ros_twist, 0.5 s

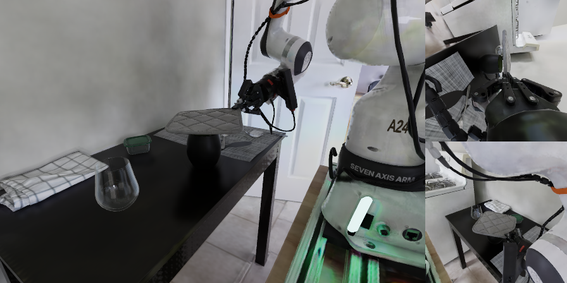R 378 -195 157, 30 89 -34, 24 27 93, 4. Camera 43 452 334, 51 -77 -37, -83 -55 0

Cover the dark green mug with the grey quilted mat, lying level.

twist: {linear: {x: 0.000, y: 0.002, z: -0.020}, angular: {x: 0.01, y: 0.00, z: 0.00}}
gripper: {position: 0.000}
